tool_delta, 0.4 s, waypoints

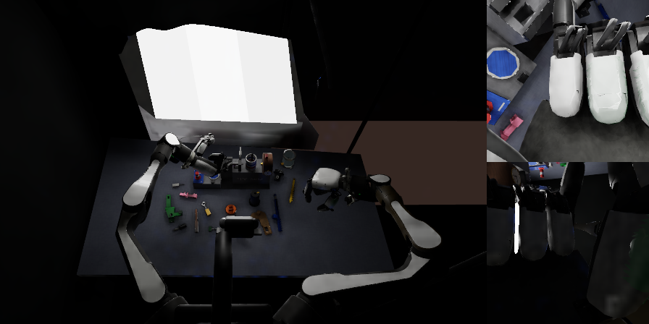R 271 964 481, -50 70 -51, 71 -1 -70, 30, tips 30 101 69, 32 45 75, 19 75 5, 35 73 -7, 50 72 -24. L -75 974 721, 32 62 71, 62 43 -65, 90, tips 34 -136 65, 37 -20 72, 19 -76 8, 34 -74 -5, 46 -74 -24. Camera 1137, 1 82 57, 100 -2 0

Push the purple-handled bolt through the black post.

R500500500500500500498t500501500i500499500 L501501500500500500504t500501500i500500500
